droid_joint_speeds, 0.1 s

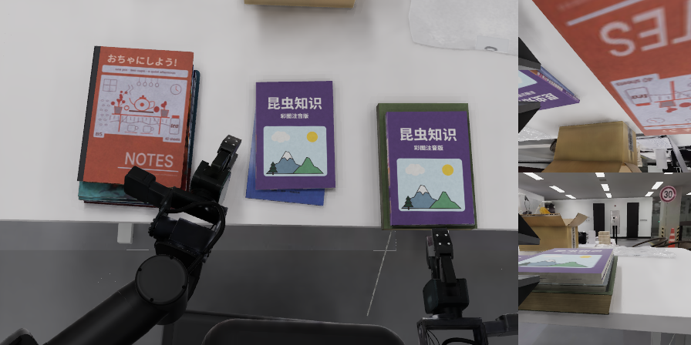R joints 28 -40 36 -100 -127 -30 34, 289 -264 66, 97 10 -20, -20 -3 -98, 31. L joints 4 28 -44 -99 112 -28 13, 417 107 65, 83 -26 -50, 47 -15 87, 31. Camera 138 31 1152, 22 2 -98, 9 -100 0

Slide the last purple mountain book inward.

[-0.11, -0.13, 0.11, -0.43, 0.20, -0.18, -0.64, 0.71, 0.03, -0.08, -0.03, 0.05, -0.03, -0.04, -0.03, 0.70]
